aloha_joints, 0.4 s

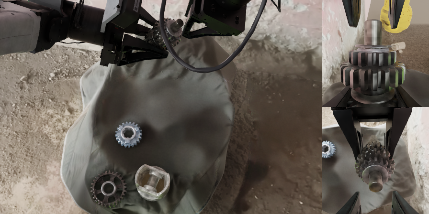R joints 26 122 116 -69 -25 -54, 387 -36 169, 2 49 -87, 99 -10 -3, 32. L joints -19 124 76 2 71 43, 390 9 109, -9 -97 -24, -100 9 3, 39. Camera 25 -15 702, 39 3 -92, 4 -100 -2
[-0.330, 2.162, 1.328, 0.029, 1.241, 0.746, 0.39, 0.458, 2.121, 2.029, -1.206, -0.444, -0.936, 0.33]

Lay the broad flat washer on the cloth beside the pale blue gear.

[-0.330, 2.162, 1.328, 0.029, 1.241, 0.746, 0.00, 0.476, 2.112, 1.995, -1.135, -0.461, -0.927, 0.32]
